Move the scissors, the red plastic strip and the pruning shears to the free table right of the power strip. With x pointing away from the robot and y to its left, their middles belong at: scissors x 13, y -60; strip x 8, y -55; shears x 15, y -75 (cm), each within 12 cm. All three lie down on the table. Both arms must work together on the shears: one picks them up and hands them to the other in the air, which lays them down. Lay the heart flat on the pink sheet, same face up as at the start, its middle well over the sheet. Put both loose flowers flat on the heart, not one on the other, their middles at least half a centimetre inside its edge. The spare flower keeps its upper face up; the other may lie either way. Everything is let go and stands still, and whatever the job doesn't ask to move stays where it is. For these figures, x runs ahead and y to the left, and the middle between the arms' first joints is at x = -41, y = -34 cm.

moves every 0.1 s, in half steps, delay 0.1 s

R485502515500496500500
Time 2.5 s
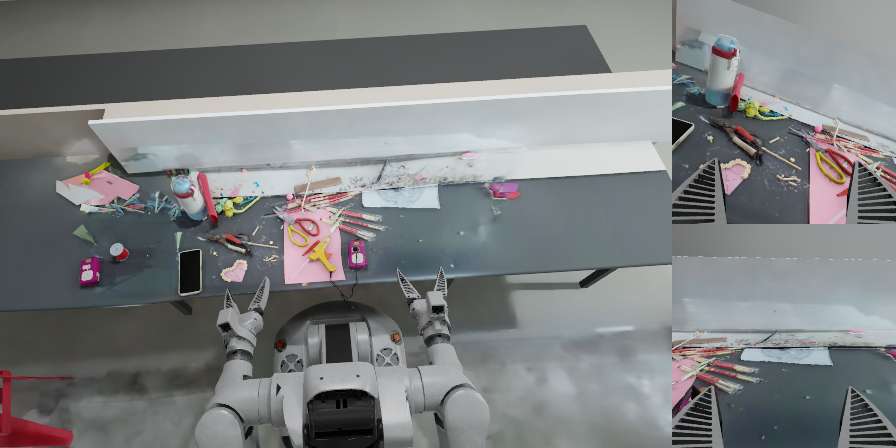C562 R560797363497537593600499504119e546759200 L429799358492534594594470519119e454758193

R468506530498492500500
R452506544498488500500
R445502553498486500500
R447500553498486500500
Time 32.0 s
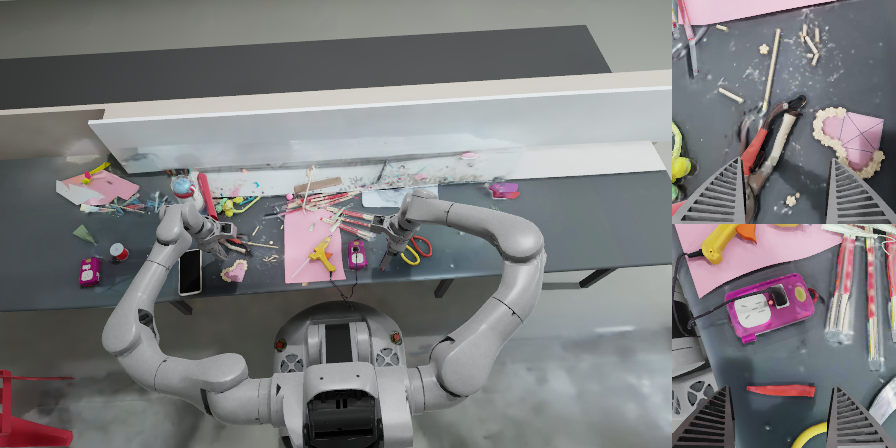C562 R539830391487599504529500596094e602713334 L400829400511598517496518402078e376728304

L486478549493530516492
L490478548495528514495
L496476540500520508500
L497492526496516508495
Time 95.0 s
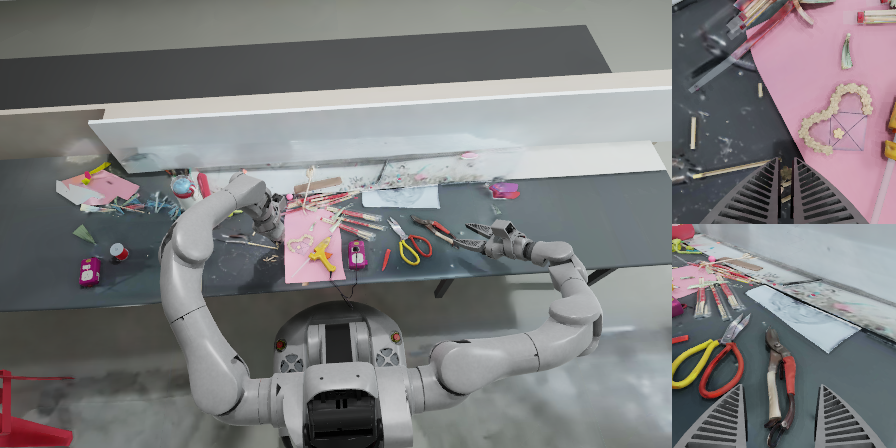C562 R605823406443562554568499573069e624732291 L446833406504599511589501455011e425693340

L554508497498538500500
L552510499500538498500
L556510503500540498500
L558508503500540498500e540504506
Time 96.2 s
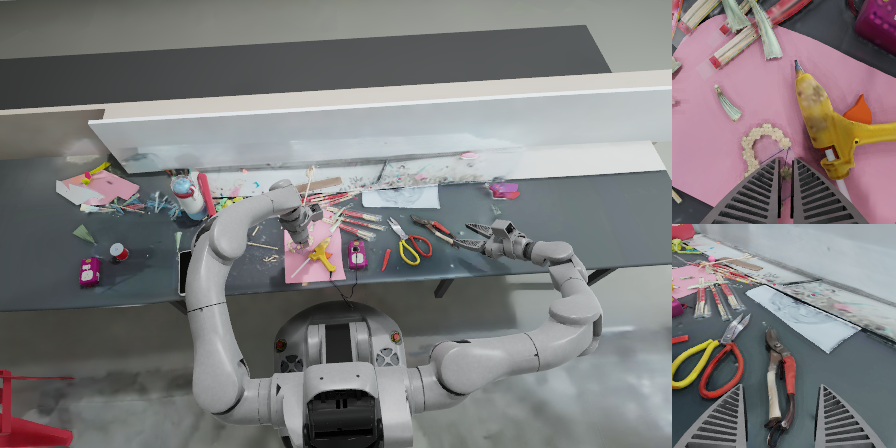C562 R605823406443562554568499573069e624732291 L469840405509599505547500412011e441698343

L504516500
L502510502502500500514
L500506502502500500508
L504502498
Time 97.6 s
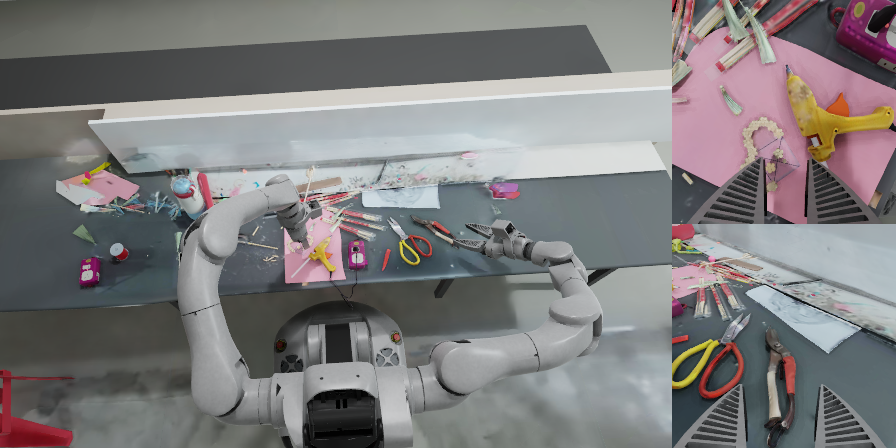C562 R605823406443562554568499573069e624732291 L468829402510599505547500412043e438689340

L491450490502500500512
L496474494500500500507
L498488500
L498496500
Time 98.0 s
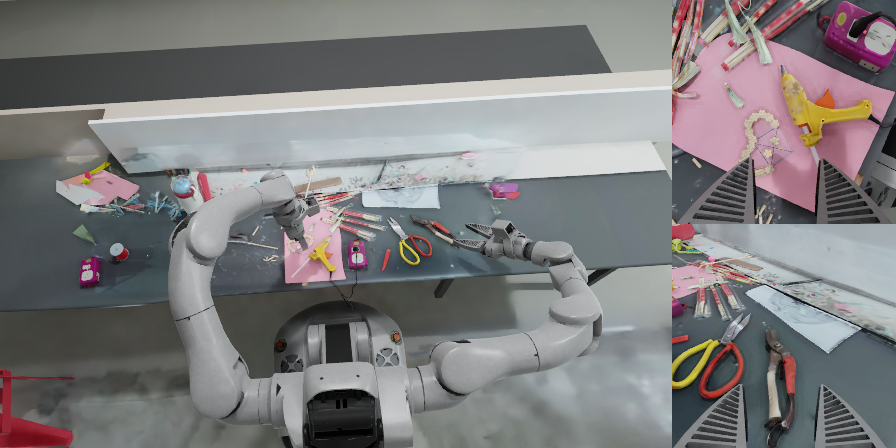C562 R605823406443562554568499573069e624732291 L467821400510599505547500412059e435682337

L496496502
L496498502
hold
hold
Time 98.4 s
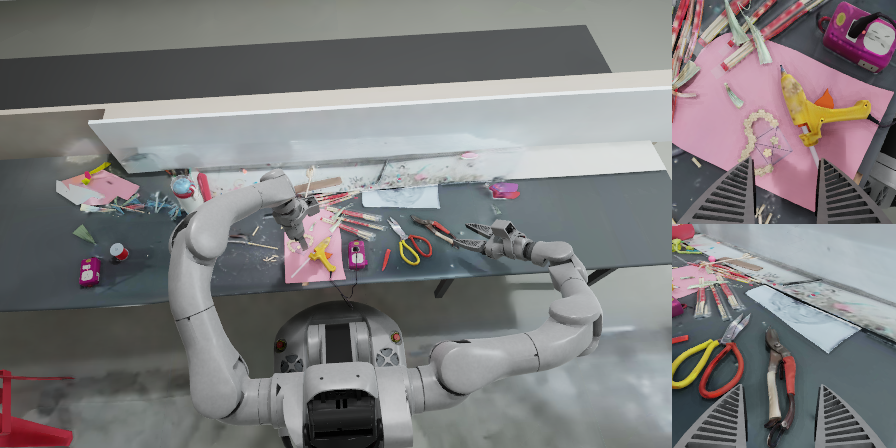C562 R605823406443562554568499573069e624732291 L467821400510599505547500412059e435682337

hold
hold
hold
hold
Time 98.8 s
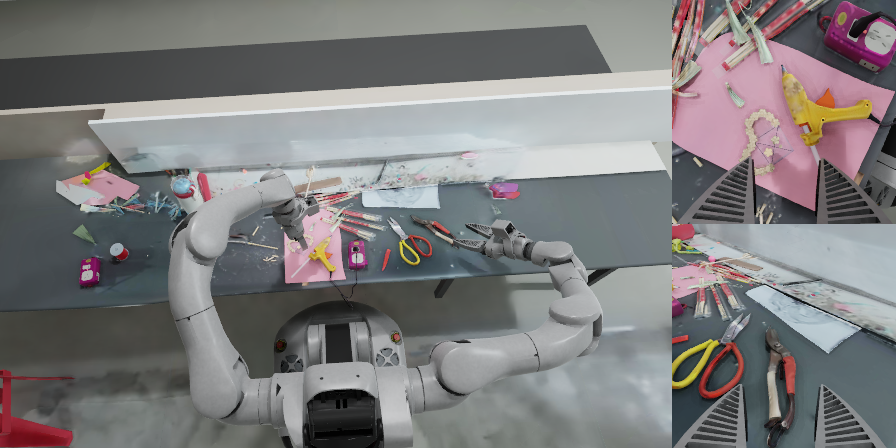C562 R605823406443562554568499573069e624732291 L467821400510599505547500412059e435682337

hold
hold
hold
hold
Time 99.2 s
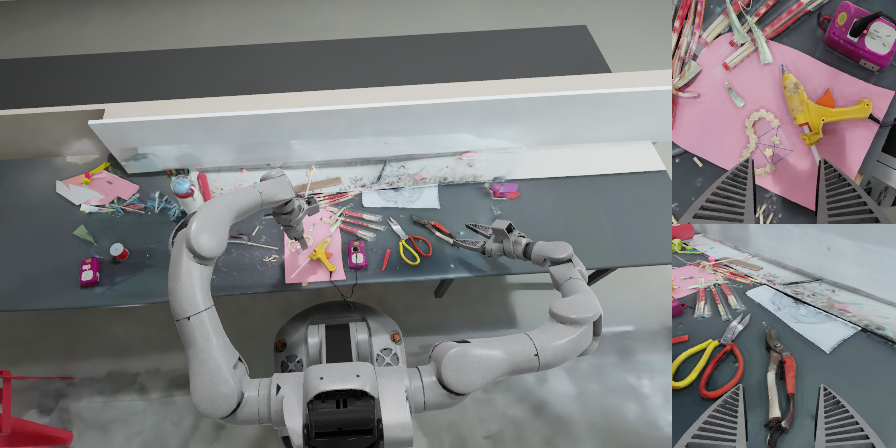C562 R605823406443562554568499573069e624732291 L467821400510599505547500412059e435682337

done
